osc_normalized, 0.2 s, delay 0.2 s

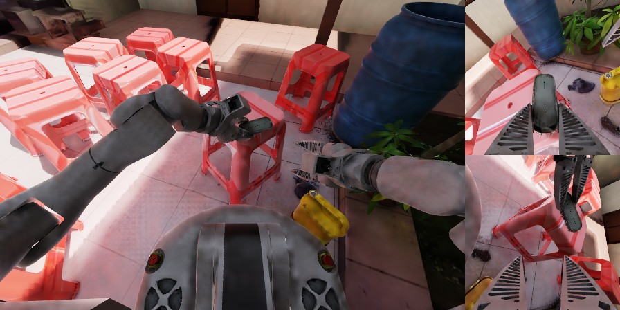R 395 -174 440, 69 24 -68, 72 -13 69, 73. L 517 -28 447, 55 -54 -64, -84 -35 -42, 49. Base. Head 0 50. Camera 40 26 881, 64 0 -77, 0 -100 0

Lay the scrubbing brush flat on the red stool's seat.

[-0.372, -0.254, -0.160, 0.057, 0.113, -0.257, -0.17, 0.181, 0.020, 0.009, -0.106, 0.122, 0.170, 0.91, 0.000, 0.000, 0.000, 0.000, 0.000]
